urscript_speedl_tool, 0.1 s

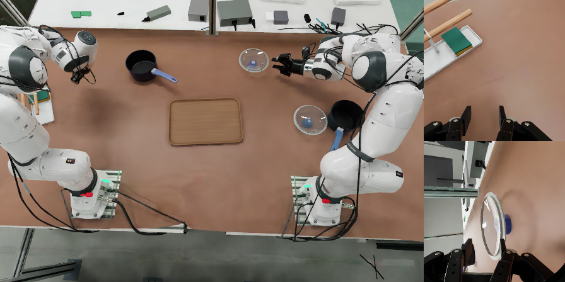R 350 1055 893, -78 38 50, 32 92 -20, 46. L -678 1038 770, -54 84 6, 29 12 95, 45. Camera 1153, 1 93 38, 100 -1 0

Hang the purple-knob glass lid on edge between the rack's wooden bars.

speedl(in_tool([-0.002, 0.040, 0.055, 0.00, 0.00, 0.00]), a=5) # right
rq_move(124) # right
speedl(in_tool([0.000, 0.000, 0.000, 0.00, 0.00, 0.00]), a=5) # left
rq_move(126) # left
